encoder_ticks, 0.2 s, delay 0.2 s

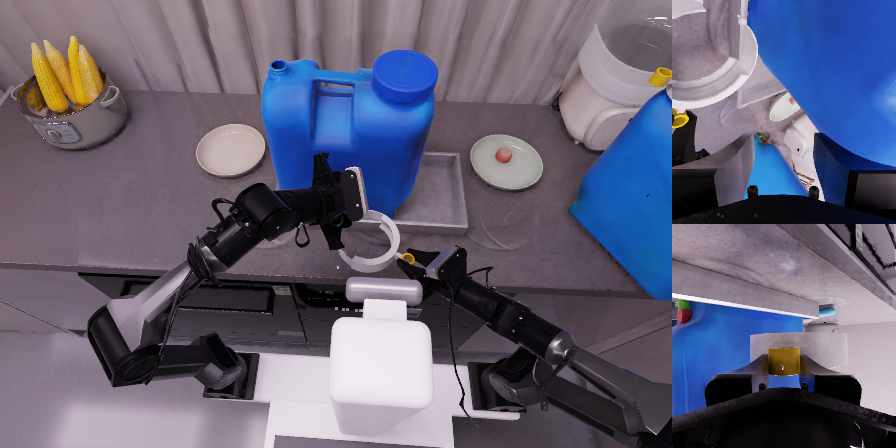R joints 40 52 -17 -38 -15 37, 204 -85 134, 64 70 -32, -74 68 3, 28. L joints -47 73 -79 2 50 42, 255 36 279, 57 -55 -60, 80 20 57, 45. Camera -155 43 857, 52 3 -85, 4 -100 -1
2504,2636,1853,1617,1879,2466,28,1514,2882,1149,2075,2614,2528,45

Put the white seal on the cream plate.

2498,2638,1856,1587,1862,2476,0,1576,2950,1229,1707,2682,2657,45
